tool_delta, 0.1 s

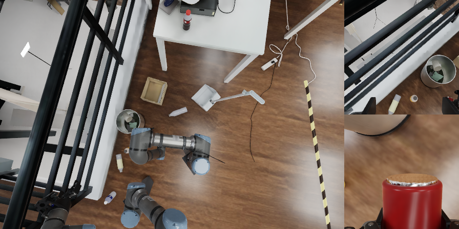R -227 1664 -92, -17 98 -13, 91 21 36, 66. L -530 862 -288, -28 87 40, 81 0 58, 88. Camera 1837, 0 99 10, 100 0 0

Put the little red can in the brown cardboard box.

R536503435498502520460
